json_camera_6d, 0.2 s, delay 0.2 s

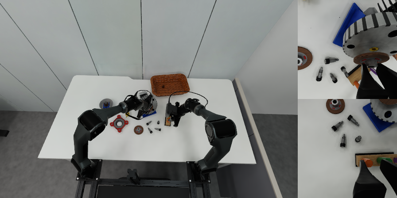R 139 122 998, -43 41 80, 16 -84 52, 33. L -2 59 1009, 33 18 93, 51 -86 -1, 22. Camera 1014, 2 -52 -85
{"right": {"position": [0.139, 0.122, 0.998], "rotation": [-0.889, -0.351, -0.294, 0.161, -0.841, 0.517], "gripper": 0.033}, "left": {"position": [-0.002, 0.059, 1.009], "rotation": [-0.798, -0.472, 0.376, 0.507, -0.862, -0.007], "gripper": 0.022}}

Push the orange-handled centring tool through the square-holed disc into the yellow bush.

{"right": {"position": [0.139, 0.122, 0.998], "rotation": [-0.889, -0.351, -0.294, 0.161, -0.841, 0.517], "gripper": 0.034}, "left": {"position": [-0.001, 0.047, 1.018], "rotation": [-0.801, -0.461, 0.382, 0.490, -0.872, -0.025], "gripper": 0.000}}
